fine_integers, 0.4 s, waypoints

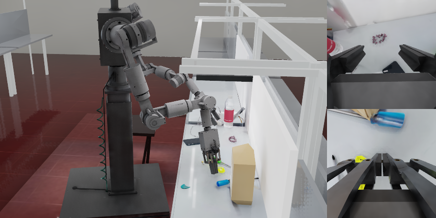R 503 -427 30, 13 -29 -95, -92 -40 0, 2. L 629 -5 113, 55 -27 -79, -43 -90 0, 74. Base. Camera 53 -1974 936, 12 93 -34, 99 -13 0
50264,-42680,2990,24554,-16069,4038,243,62857,-493,11299,27726,-6320,9497,7420,0,0,0

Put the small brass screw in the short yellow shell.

50842,-41826,6108,26965,-12471,4322,82,62856,-490,11300,27729,-6319,9496,7420,0,-2,3
